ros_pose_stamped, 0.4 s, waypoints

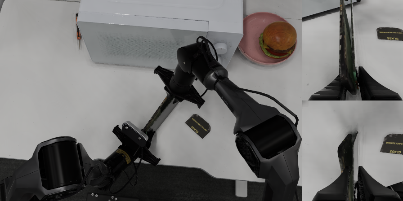R 325 -59 98, -12 14 -98, -57 -82 -4, 13. L 228 6 28, 70 -45 -55, -55 -83 -1, 16. Camera 6 -22 942, 34 3 -94, 9 -100 0
right_pose: {position: {x: 0.3248, y: -0.0590, z: 0.0975}, orientation: {x: -0.951, y: 0.295, z: 0.077, w: 0.047}}
right_gripper: {position: 0.0126}
left_pose: {position: {x: 0.2285, y: 0.0065, z: 0.0278}, orientation: {x: 0.842, y: -0.256, z: 0.457, w: 0.131}}
left_gripper: {position: 0.0160}

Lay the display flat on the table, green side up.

right_pose: {position: {x: 0.3194, y: -0.0667, z: 0.0650}, orientation: {x: -0.951, y: 0.295, z: 0.075, w: 0.048}}
